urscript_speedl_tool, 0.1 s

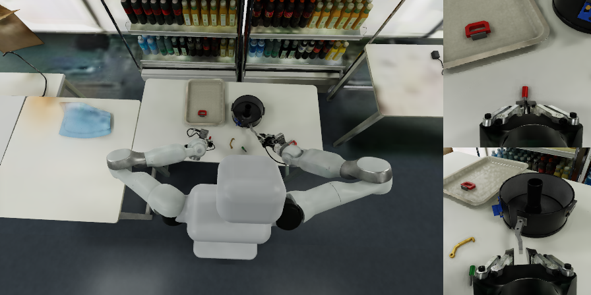R 209 1219 493, -43 66 62, 84 4 54, 22. L -96 1288 487, 14 87 46, 95 1 -30, 5. Camera 1303, -1 95 32, 100 1 0

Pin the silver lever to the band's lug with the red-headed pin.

speedl(in_tool([0.059, -0.108, -0.043, 0.22, -0.15, 0.64]), a=5) # right
rq_move(180) # right
speedl(in_tool([0.098, 0.053, -0.117, -0.20, 0.49, 0.21]), a=5) # left
rq_move(255) # left
